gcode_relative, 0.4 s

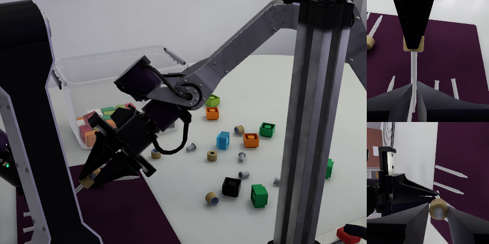R 279 201 84, 5 80 -59, 0 -59 -81, 21. L 281 255 56, -3 -57 -82, -100 5 1, 5. Camera -355 355 518, 79 -42 -46, -47 -88 0

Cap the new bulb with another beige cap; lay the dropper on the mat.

T1 G91 G1 X0.5 Y5.6 Z-3.6 A0.0 B0.0 C0.0 S0.0
T2 G91 G1 X0.0 Y0.0 Z0.1 A0.2 B-0.1 C0.0 S0.0
